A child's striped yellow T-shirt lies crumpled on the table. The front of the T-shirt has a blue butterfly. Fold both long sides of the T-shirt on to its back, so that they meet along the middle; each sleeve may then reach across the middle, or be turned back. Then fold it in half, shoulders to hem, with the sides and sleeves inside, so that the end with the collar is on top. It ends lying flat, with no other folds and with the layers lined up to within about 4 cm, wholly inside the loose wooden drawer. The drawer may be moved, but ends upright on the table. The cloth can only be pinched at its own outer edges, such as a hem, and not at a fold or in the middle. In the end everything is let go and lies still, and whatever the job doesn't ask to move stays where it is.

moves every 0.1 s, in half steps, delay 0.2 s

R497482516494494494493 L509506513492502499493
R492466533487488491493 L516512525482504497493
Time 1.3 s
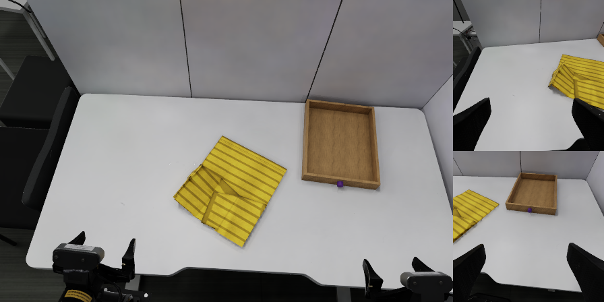C560 R587686291495552585600503504098 L437677302508550586599505488098

R485440565483478485483 L529520544470510498486
R477420592485472481486 L542524557462512495488
R469434617480470477483 L547520559463514495487
R466458629476468474489 L546518555467512494492
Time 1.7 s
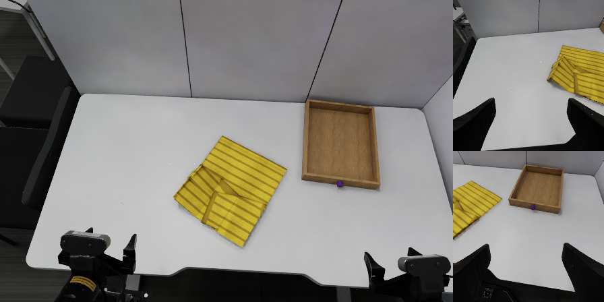C560 R584680298489562578599499514081 L440681307510563577599503485082

R462480633474468472486 L548520556470508496488
R456486636476466474490 L555524562470508498491
R450490634482468477487 L555526566470504500487
R446492633486468479491 L555530566468504502490
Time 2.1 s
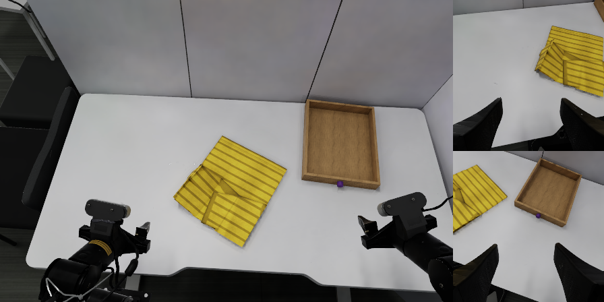C560 R577675322487578562593489534061 L449687317516579559597497477064

R441506627487468481488 L561534560468506502487
R441522625484470479492 L566538555470506502491
R441540615482472479489 L568542551470506502489
R440556607480472479492 L568546549472504502492
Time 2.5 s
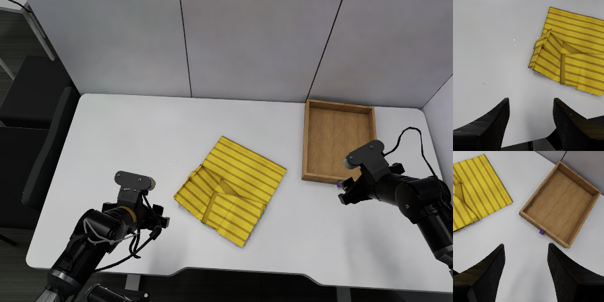C560 R567678344485585550585485551046 L458693327514590542597497474047

R439568595481472481489 L569550541470504504488
R437576589481472481492 L571554537470504504492
R432580581485474483495 L572556527472502506495
R427584574487474485500 L571558517473502508500
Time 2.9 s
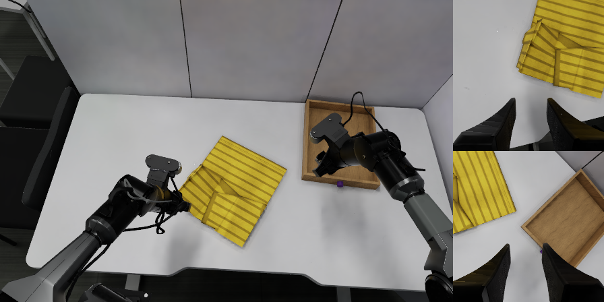C560 R558689358487591539576484563034 L467701333511595527596497472034

R425586566489474487500 L569560509473502510500
R424590562489474487500 L569560507473502512500
R430598553491474487500 L562566503471502514500
R435604547491476487500 L554572500471502514500
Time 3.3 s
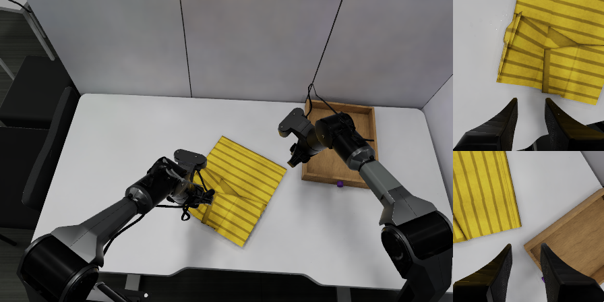C560 R545704370488595529566486574033 L478711337506599513595498470032

R454608534487480487500 L534572493477500510500
R472610522485482485500 L519570491483500507500
R489586509483486485500 L509554491490498503500
R498562502485488485500 L508540495
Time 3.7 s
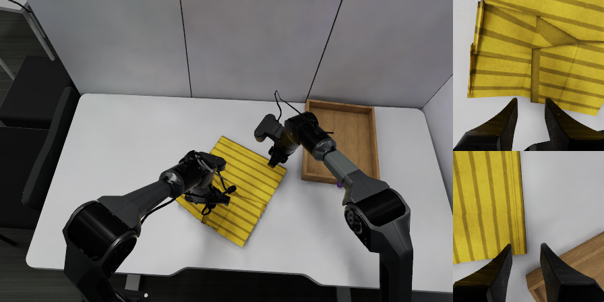C560 R536726376492598519555489582033 L484724337499600500595501468032

R500528500491492491500 L508524497
R502506500498494494500 L506516494
L503512492
R500494502 L501510490
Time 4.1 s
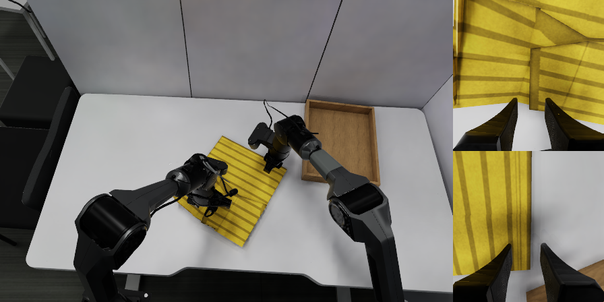C560 R536732376495599513552491585033 L485727338499600500595501468032

R500494502 L501508490
R500494502 L501508490
R498494502 L501508490
R498494502 L501508490
R500494502 L501508490
R500496502 L501506492
R500496502 L502504496
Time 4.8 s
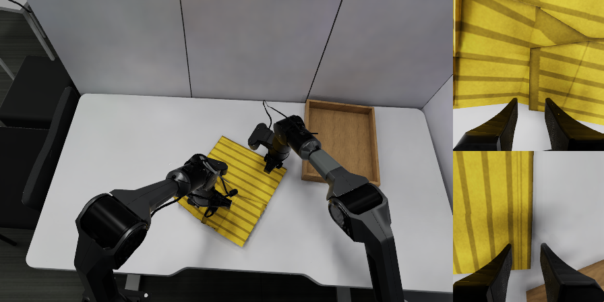C560 R536732376496599513552491585033 L485728337499600499595501468032

R500496502 L502504498
R500496502
R500496502
R500496502
R500496502
R498496502
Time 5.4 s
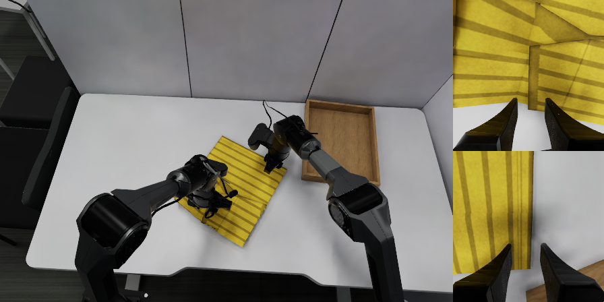C560 R536732376496599513551490585033 L485728337499600499595500469032

R500496502
hold
hold
hold
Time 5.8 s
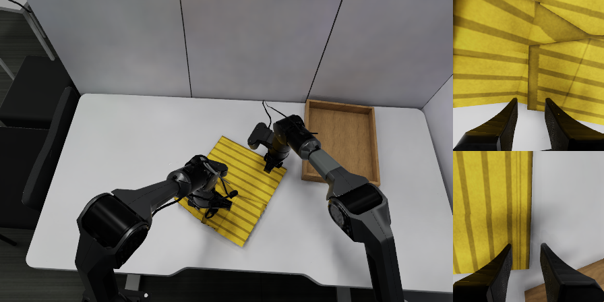C560 R536732377496599514551490585033 L485728337499600499595500469032

R504502500 L502508502
R508502499498502500500 L502516504500504500500
R510506499 L504522506
R512510497498504500500 L502526506500506500500
R510518497 L502524504
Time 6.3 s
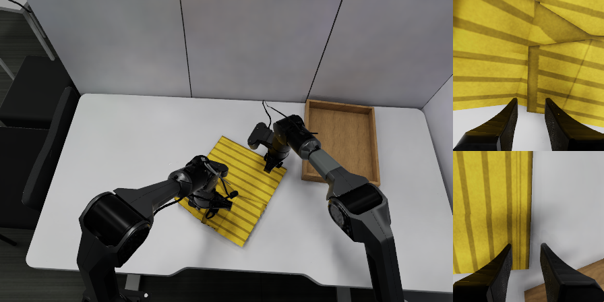C560 R536732376496599514551490586033 L486731337499600498595500469032

R510524497 L500518502
R508524501 L500514502
R506526504 L500512502
R506526504 L500510502
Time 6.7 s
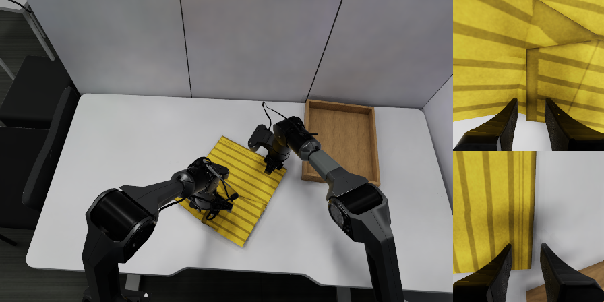C560 R536733376496599513551491586033 L486734337499600498595500468032

R506528504 L498508500
R508528501 L498506500
R508524501 L498504500
R508518503
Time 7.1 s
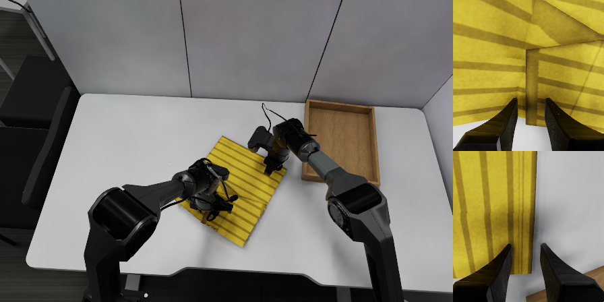C560 R536736376496599513551490586033 L486735337499600498595500468032

R506514504500504500467 L500500502500502500467
R506514504500504500467 L500500502500502500467
R506514504500504500481 L500500502500502500483
R506512502500504500489 L500500502500502500489
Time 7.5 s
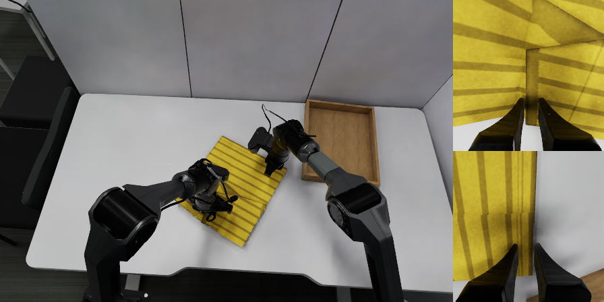C560 R537736376496599513551490586012 L486736337499600498595500467012

R506512502500504500489 L500498502500502500489
R506512502500504500489 L500498502500502500489
R506512502
R504512502
R504512502
R504512502
R506512502
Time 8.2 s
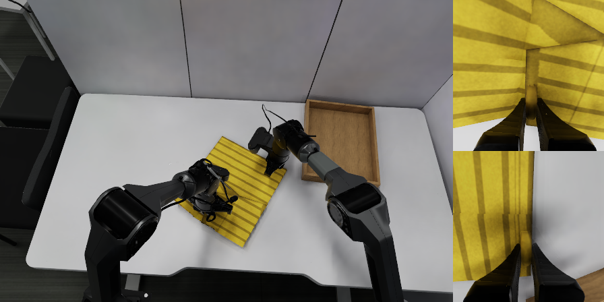C560 R537736376497599513551490586012 L486736337499600498594500466012

R504512502
R504512502
R504512502
R504510502
R504510500
R504510500
R504510500
R504510502
R509508489498510502490 L490498507500508502490
R514506477498518502490 L483498513502516502490
R521502456494532502490 L472496524502528502490
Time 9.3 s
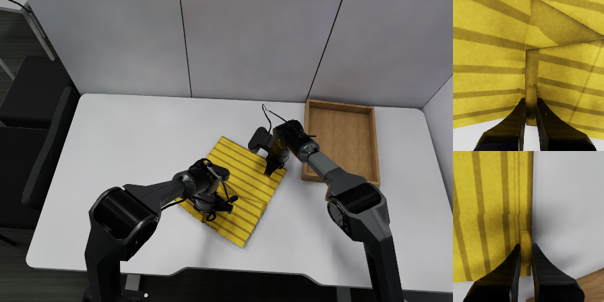C560 R537736375496599514553490584012 L486736338499600499593500464012

R526500442492540501490 L462496533502536504490
R521498434490546501490 L459494539502542504490
R519494432492548503490 L461494541502548504490
R509492433492548503490 L465496541502552504490
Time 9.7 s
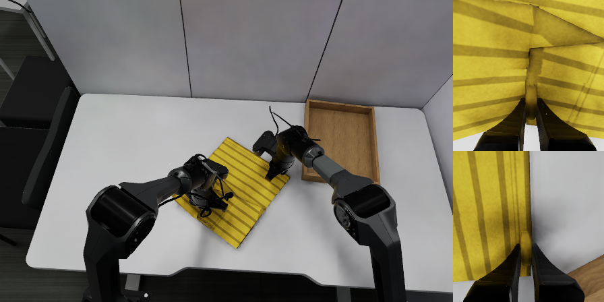C560 R541736368499599511568492573012 L482735342500600499587500450012

R501492434494546504490 L469498540502554504490
R493492436496546504490 L477500542502554504490
R489492437496546504490 L481500544502556502490
R483492437496548504490 L485500545502554502490
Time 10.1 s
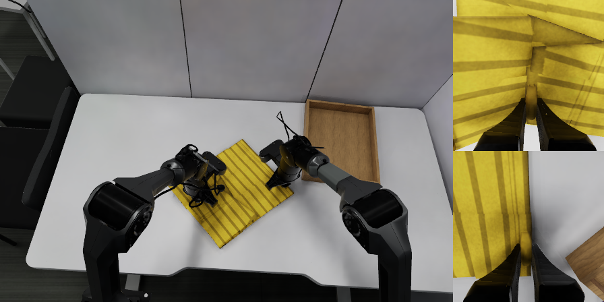C560 R543736357502600507585495553012 L478735349500600501569501428012

R481492437496548504490 L487500545504554502490
R477492436496550504490 L489500545504552502490
R473494436496550506490 L491500545504552500490
R471494438496550506490 L496500546504552500490
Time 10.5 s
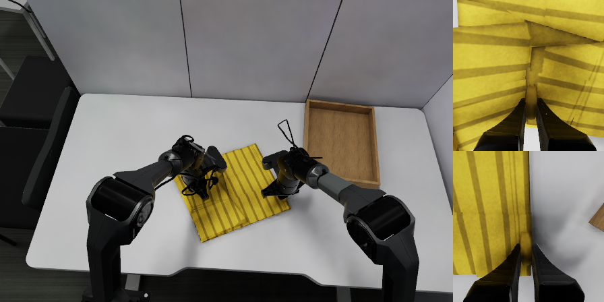C560 R541735346503600504596496529012 L477735357500600503544503410012

R469494440496550506490 L497500544502550500490
R466494442496550506490 L503500542502550502490
R462494443497548508490 L505500542504550502490
R458496445499548508490 L513500539504550502490
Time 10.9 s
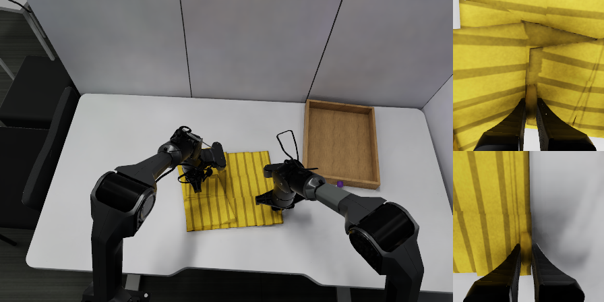C560 R537735337503600501600497502012 L477735365502600505517505402012

R452496446499550508490 L517500539504550500490
R448496448499550508490 L523500538504550500490
R444496452499550508490 L527498536506550500490
R445496458499550508490 L529500532506548502490
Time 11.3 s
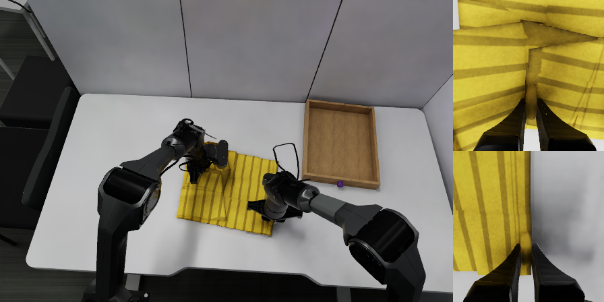C560 R530735328501600500597499476012 L480735372504600507488508401012

R443496464499550508490 L532500530504548502490
R444496470501550508490 L536500525504548502490
R440496476501550508490 L542500521504550502490
R436498481501550508490 L545500517504548502490
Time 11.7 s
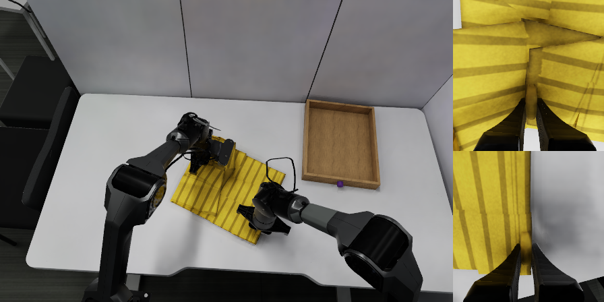C560 R520734322498600501585502448012 L485735379507599510459512409012

R435500483503550508490 L549500514504548502490
R433500487502550506490 L553500512504546502490
R431500491502550506490 L555500512504544500490
R441498494502542504490 L549500506502542500490
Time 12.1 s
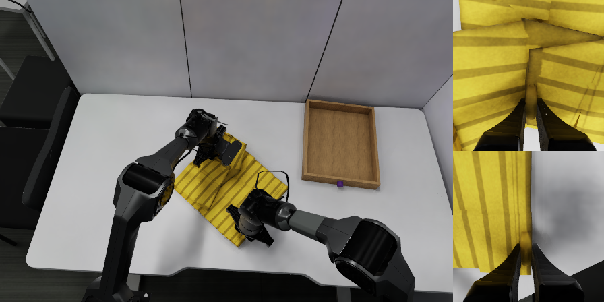C560 R511735319496600504570505428012 L492735383509599512439514422012

R454498498500534504490 L540500501498538502490
R476498498500518500490 L526502494498526502490
R494500496498508498490 L513502491496514502490
R502500494 L507500491
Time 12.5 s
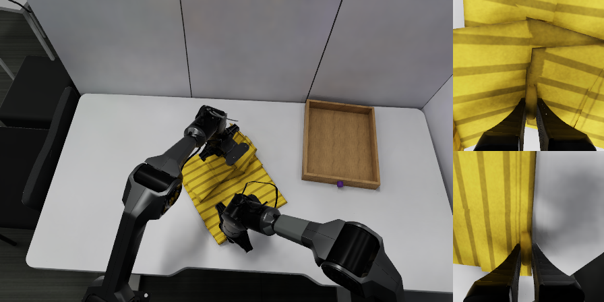C560 R502735319494600507553509416012 L498736385511599511424515436012

R504500496 L505500492
R504500496 L505500492
R504500496 L505502492
R504500496 L505502492
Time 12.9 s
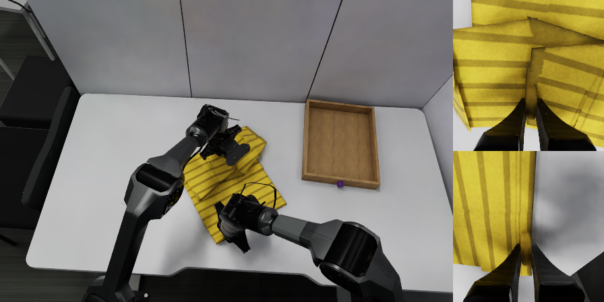C560 R502735319494600507553509415012 L498736385511599511423515438012

R504500496 L505500492
R502500496 L505500492
L505500492
L505502492
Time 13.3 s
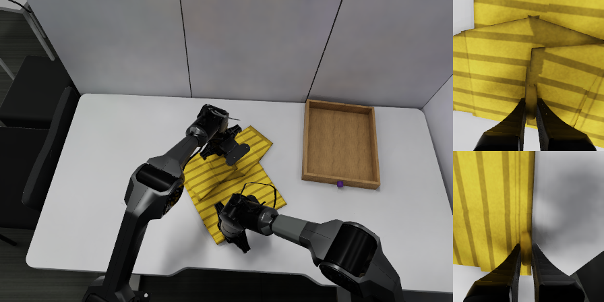C560 R502735319495600506553508415012 L498736385511599511423515438012

L505502492
L505500492
R500500498500500500515 L505500492498500500515
R500500498500500500515 L505502492498500500515
R500500498500500500511 L505500492498500500511
